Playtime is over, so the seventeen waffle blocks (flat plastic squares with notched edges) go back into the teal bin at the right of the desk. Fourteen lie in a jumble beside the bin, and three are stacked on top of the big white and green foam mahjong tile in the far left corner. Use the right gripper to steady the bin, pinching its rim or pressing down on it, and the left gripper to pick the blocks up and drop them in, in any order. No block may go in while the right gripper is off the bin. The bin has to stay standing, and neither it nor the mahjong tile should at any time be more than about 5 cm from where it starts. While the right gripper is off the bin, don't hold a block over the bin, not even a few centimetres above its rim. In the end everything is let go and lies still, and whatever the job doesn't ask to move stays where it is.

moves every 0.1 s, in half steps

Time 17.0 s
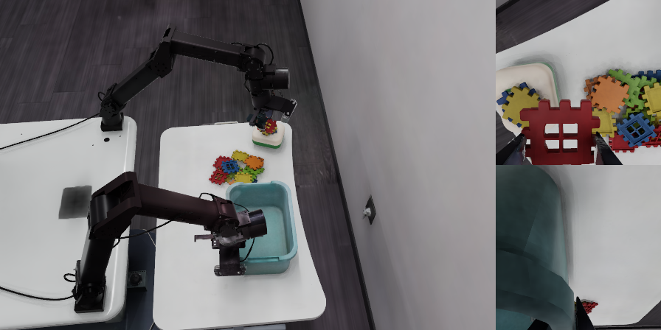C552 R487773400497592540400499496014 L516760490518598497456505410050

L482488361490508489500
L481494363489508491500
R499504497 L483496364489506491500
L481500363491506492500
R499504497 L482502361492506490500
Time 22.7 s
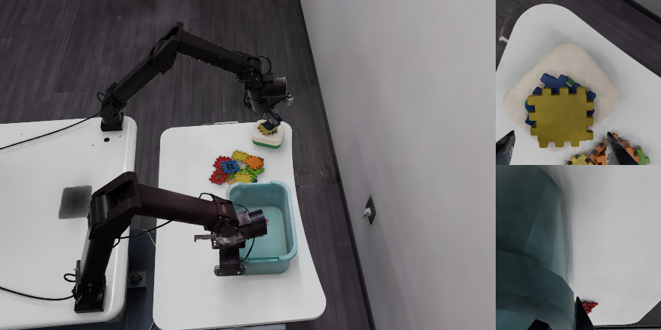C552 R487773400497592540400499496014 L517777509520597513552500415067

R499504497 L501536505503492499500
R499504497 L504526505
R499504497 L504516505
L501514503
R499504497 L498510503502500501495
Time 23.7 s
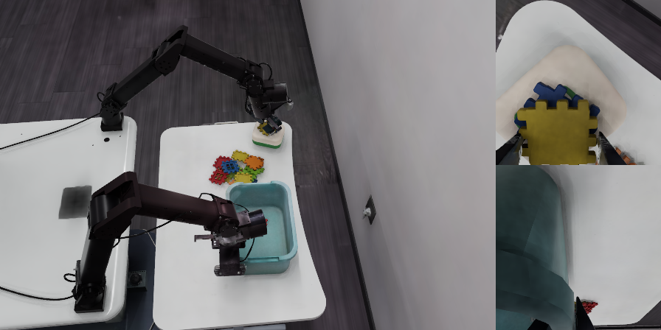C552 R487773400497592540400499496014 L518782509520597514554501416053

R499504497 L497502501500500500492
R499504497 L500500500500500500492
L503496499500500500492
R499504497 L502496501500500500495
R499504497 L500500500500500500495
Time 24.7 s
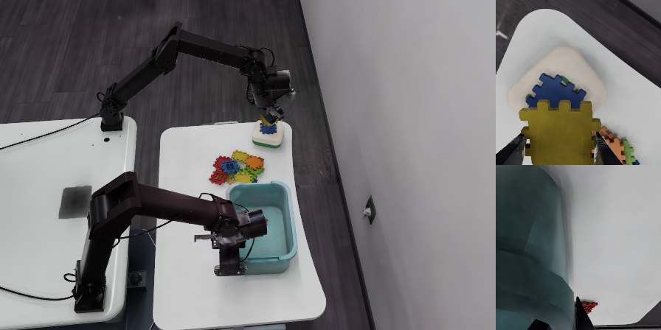C552 R487773400497592540400499496014 L519767508519598508554496416050

R499504497 L488442481477502514500
L483484485485502514500
R499504497 L485500491492502509500
R499504497 L494502494
R499504497 L499502495
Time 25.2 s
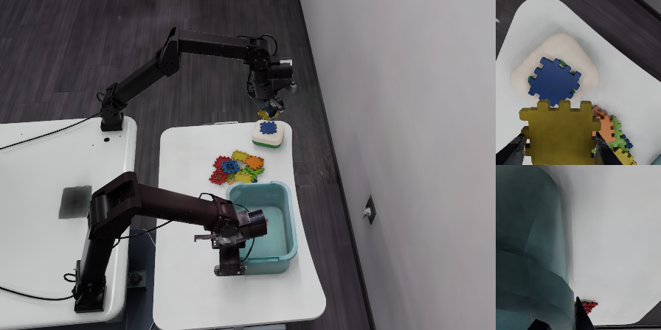C552 R487773400497592540400499496014 L518763507513599501555494416050

L499502495
L499500495
hold
R499504497
R499504497
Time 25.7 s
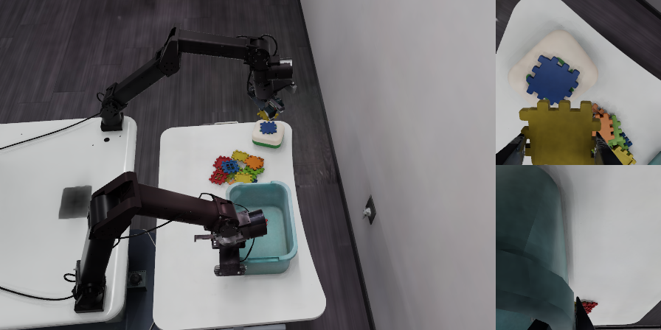C552 R487773400497592540400499496014 L517763507513599500554493416050

hold
L497494470497500498500
R499504497 L493490442495500497500
R499504497 L488478395491498492500
L486468368488496488500
L485470354487496487500
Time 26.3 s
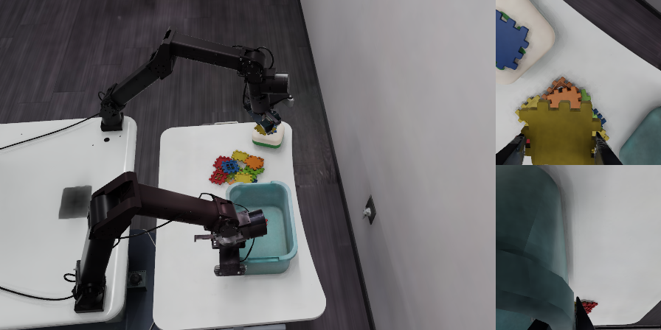C552 R487773400497592540400499496014 L514761486515599495552488415050

R499504497 L485480354487494487500
R499504497 L484488358487494487500
L484490358487492487500
R499504497 L486488359487492487500
L486490359488492488500
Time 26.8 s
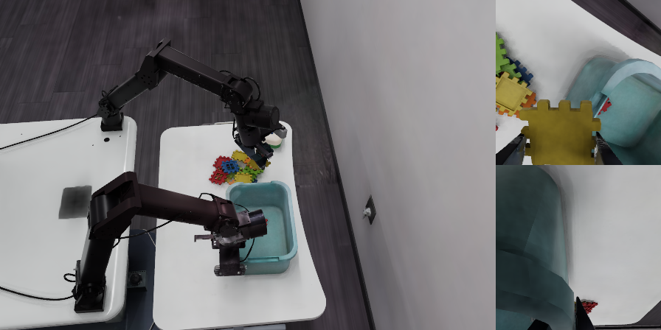C552 R487773400497592540400499496014 L509758449523596485551475417050

L490508361487494490500
L490522364487494490500
L500546407489492491500
L509564445492492490500
L518554481495492492517
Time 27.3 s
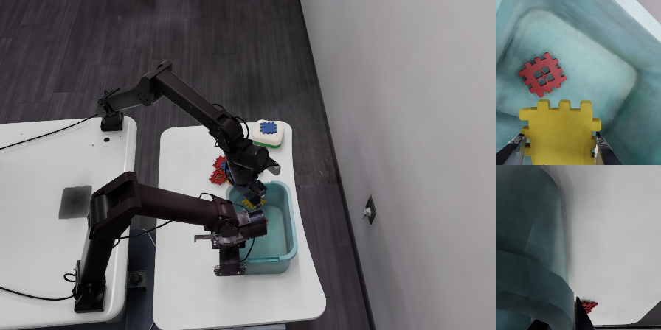C552 R487773400497592540400499496014 L505769425527594478550467420053

L522536494495494492517
L516512500497496493511
L510500499499498495500
L509494501
L506496501
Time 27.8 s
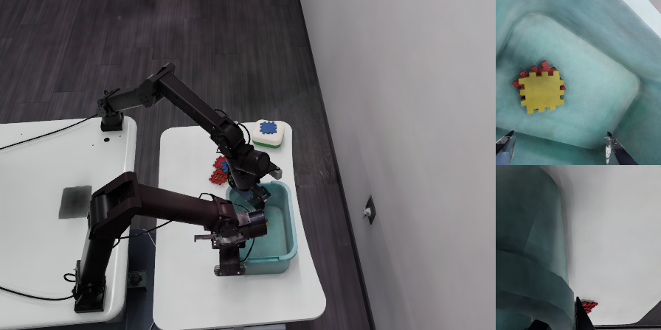C552 R487773400497592540400499496014 L507772425529593478551465421067

L506496501
L506496501
L506494501
L503494502
L502496501
L502496501
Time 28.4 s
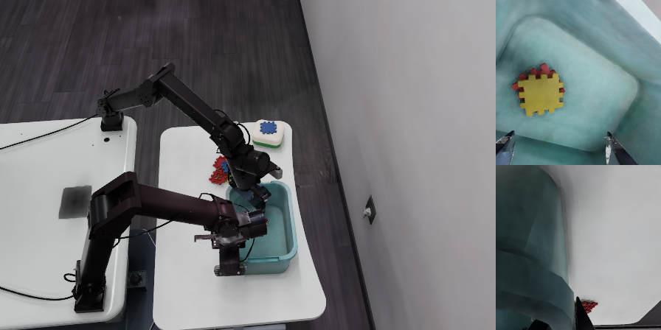C552 R487773400497592540400499496014 L508773425530593478551465421067

L502496501
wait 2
L500468500503504499500
L500440500506508501500
L500436547513516501500
L494458596522524506500
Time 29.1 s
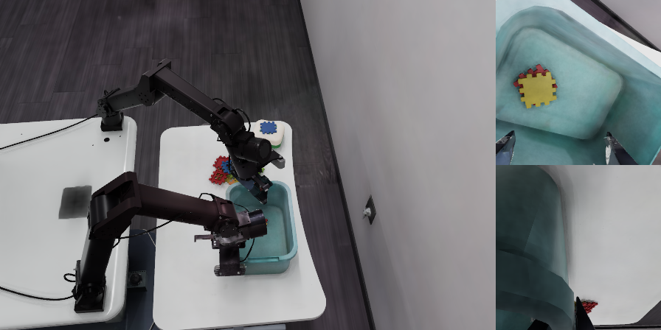C552 R487773400497592540400499496014 L509761429531593479545466418067

L500486637525528505500
L506496650522528502500
L506508646520530502500
L509508638518532501500
L509506638516534500500
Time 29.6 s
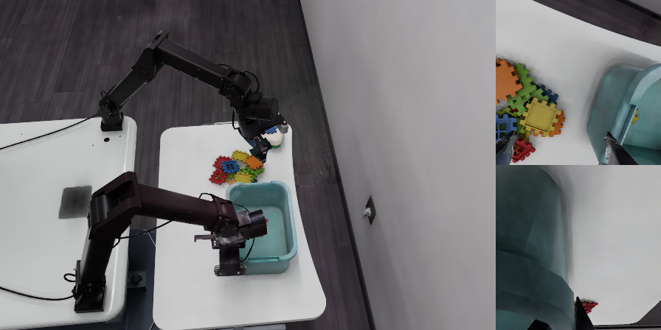C552 R487773400497592540400499496014 L511760466526596490530482406067

L508504640517534499500
L508506640519532500500
L509506638518532501500
R499504497 L510512639518532501500
L508516640520534502500
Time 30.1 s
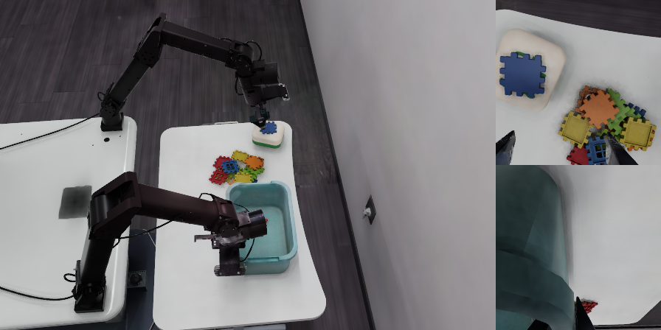C552 R487773400497592540400499496014 L513760501525597498510496401067

L514542594513524501500
L520568549506516501500
L515570509501510503500
L509552496498506503500
L508524495
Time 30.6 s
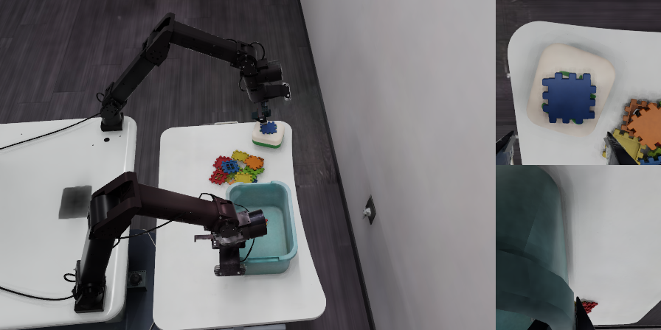C552 R487773400497592540400499496014 L516770512524597502503501400067

R499504497 L503514495
L500510496
L500510496
L500510496
L500508496
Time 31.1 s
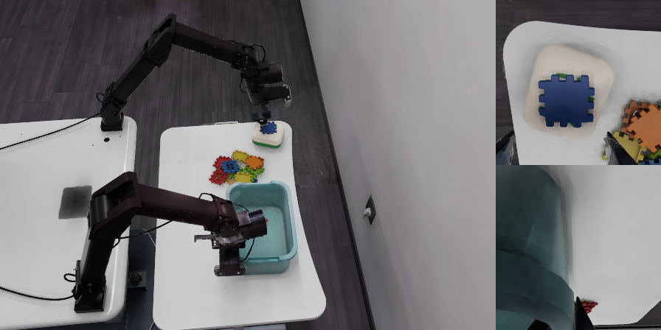C552 R487773400497592540400499496014 L517772511524597501502501400067

L499504497
hold
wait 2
L504520500
L509540501
L510548499
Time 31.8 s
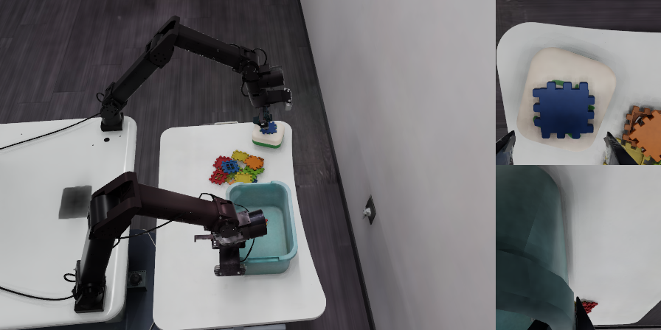C552 R487773400497592540400499496014 L518776511524597500501500400067

L510544499
L509530501
L506524501
L504514500
L503508499
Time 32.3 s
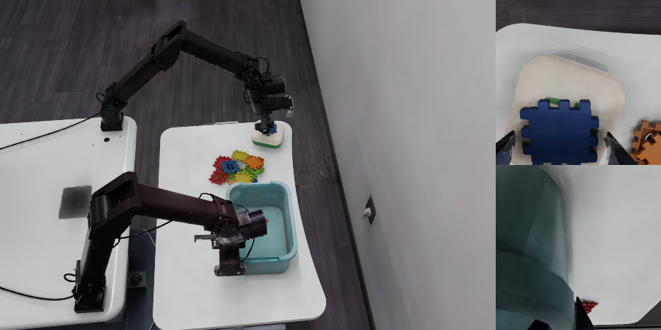C552 R487773400497592540400499496014 L519783511524597500501500400067

L500504500500500500495
L502502501501500498495
L500500500500500500492
L499500502500500500492
L497500501500500500492
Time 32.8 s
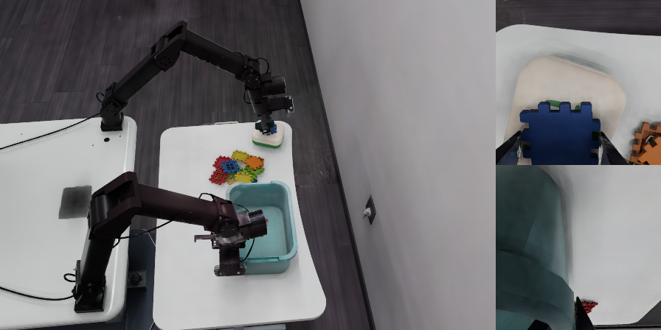C552 R487773400497592540400499496014 L520783511524597500501500400055

L498500499500500500492
L500498500500500500492
R499504497 L499498502500500500492
L500498500500500500492
L500498500500500500495
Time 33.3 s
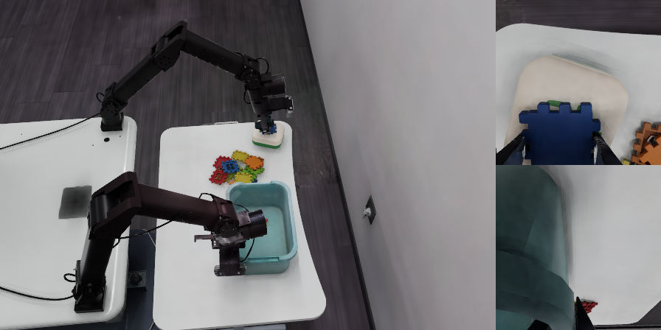C552 R487773400497592540400499496014 L519783511524597500501500400050

L500498500500500500495
L497470493500500500506
R499504497 L496442488
L492422439498500503500
L487420392496500507500
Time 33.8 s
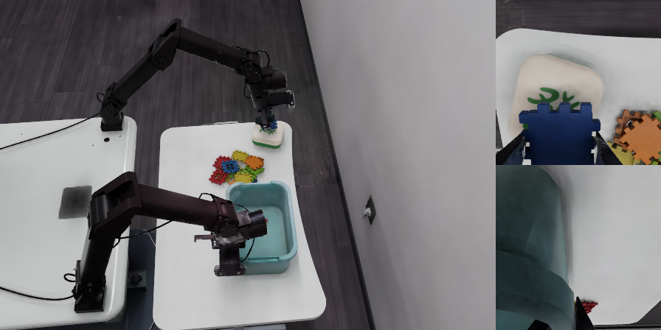C552 R487773400497592540400499496014 L519773505523597500500499400050

L477440358496500511500
L474456356495498513500
L477478393496496514500
L481488423499494513500
L487496467499494509500
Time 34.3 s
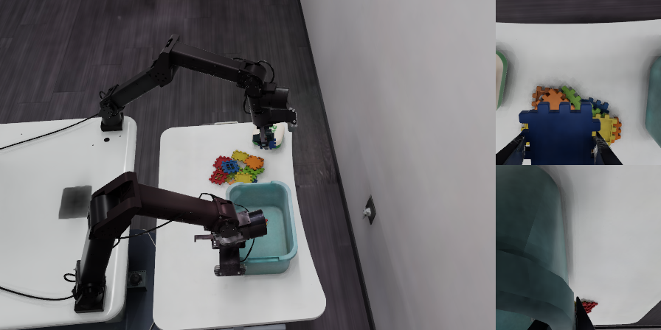C552 R487773400497592540400499496014 L516762476517598495498495400050

L492502493501494505500
L497506501
L501506503
R499504497 L500506504
L499506502
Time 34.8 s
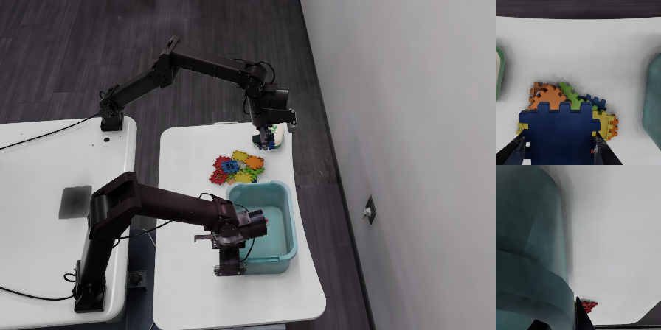C552 R487773400497592540400499496014 L515762476516599496500495400050

L499504502
L499504502
hold
hold
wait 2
L495492469498510496500
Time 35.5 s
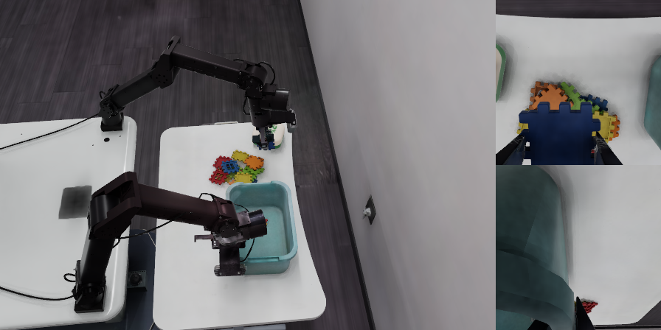C552 R487773400497592540400499496014 L515763476515599496501496400050

L491484441498518492500
R499504497 L484472390497532486500
L482462361495540481500
L479470348494544478500
L481478349495544476500
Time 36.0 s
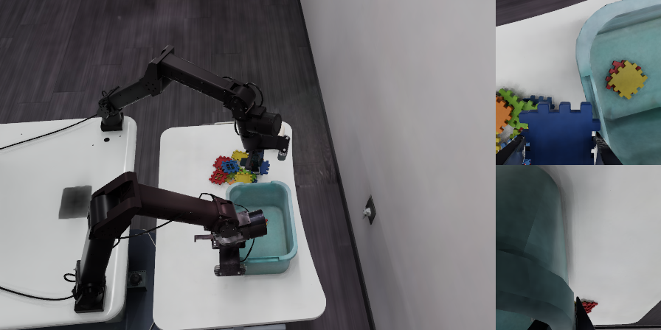C552 R487773400497592540400499496014 L509760448523597489474495404050

L486506359497544477500
L488532365498544480500
L499564411499536483500
L510576452496532484500
L520556482497522486518
